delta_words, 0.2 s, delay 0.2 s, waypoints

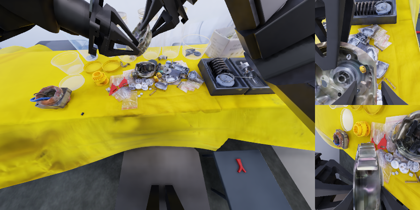R -28 106 295, -72 67 -18, 64 74 20, 27. L -62 123 249, 79 58 21, 15 15 -98, 29. Base. Camera 281, 0 87 50, 100 1 0

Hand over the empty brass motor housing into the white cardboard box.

R tipnear 1 close 27 L left 31 up 25 near 16 tipaway 0 open 1 B500500499
